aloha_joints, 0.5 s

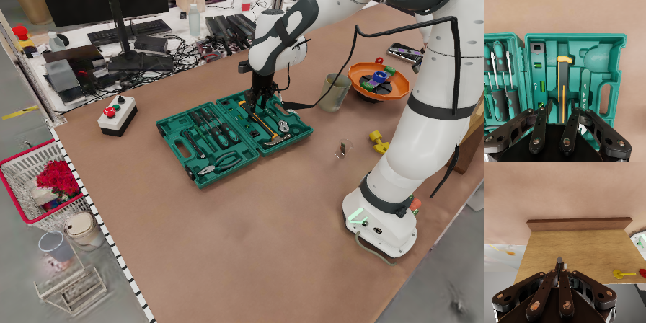R joints 27 17 36 -120 30 103 42, 69 -52 202, -74 -10 -66, 13 -99 0, 4. L joints 4 16 -6 -132 4 147 1, 525 521 83, 0 0 -100, -8 -100 0, 45. Camera -51 1145 757, 46 -46 -76, -63 -77 8
[0.075, 0.277, -0.105, -2.303, 0.075, 2.559, 0.025, 0.51, 0.477, 0.302, 0.630, -2.086, 0.526, 1.795, 0.741, 0.05]

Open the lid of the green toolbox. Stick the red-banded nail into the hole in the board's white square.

[0.075, 0.277, -0.105, -2.303, 0.075, 2.559, 0.025, 0.51, 0.487, 0.302, 0.634, -2.105, 0.532, 1.816, 0.736, 0.00]
